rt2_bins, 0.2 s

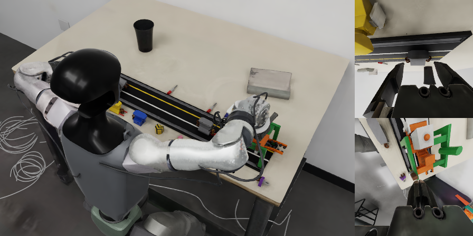R 300 -290 148, 34 -6 -94, 91 -22 34, 0. L 323 289 46, 70 -4 -71, 6 100 0, 63. Camera -354 -464 923, 56 39 -73, 57 -82 0

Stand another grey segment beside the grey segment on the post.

0 128 128 128 128 128 128 255 129 127 124 128 128 128 69
